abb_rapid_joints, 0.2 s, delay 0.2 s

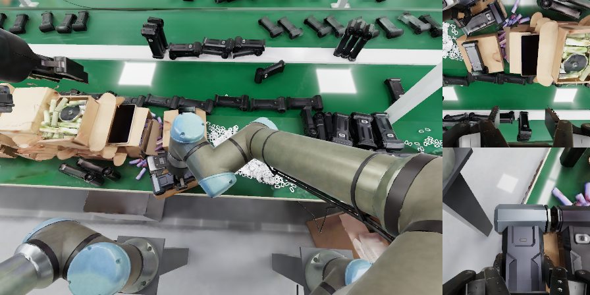R joints 130 -74 117 -141 -72 108, 270 205 79, -10 32 -94, 92 40 4, 51. L joints 71 -127 112 -104 -81 -15, 377 364 442, 51 0 -86, 0 100 1, 60. Camera 69 7 766, 43 6 -90, 6 -100 -3
T_ROB_R: MoveAbsJ [129.9,-73.8,117.0,-141.1,-72.1,107.8], vmax, fine, tool0;
T_ROB_R: g_MoveTo 50.7;
T_ROB_L: MoveAbsJ [71.0,-127.3,111.6,-104.3,-80.8,-15.2], vmax, fine, tool0;
T_ROB_L: g_MoveTo 59.9;

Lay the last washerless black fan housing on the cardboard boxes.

T_ROB_R: MoveAbsJ [129.9,-73.5,117.1,-141.4,-72.1,107.9], vmax, fine, tool0;
T_ROB_R: g_MoveTo 10.6;
T_ROB_L: g_MoveTo 60.2;
